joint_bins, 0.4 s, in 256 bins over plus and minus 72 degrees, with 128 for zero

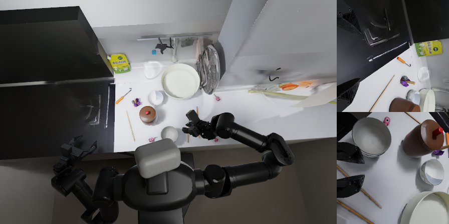R joints 121 -97 -119 -144 -117 53 -33, 304 -166 122, 31 37 -88, 63 -77 -10, 24. L joints 31 9 60 -141 0 44 -78, 278 443 132, 76 -31 -58, -41 -91 -4, 92. Camera 77 -49 1219, 29 -1 -96, -7 -100 -1

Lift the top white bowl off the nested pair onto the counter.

121 110 131 137 111 140 113 65 128 128 128 128 128 128 128 255
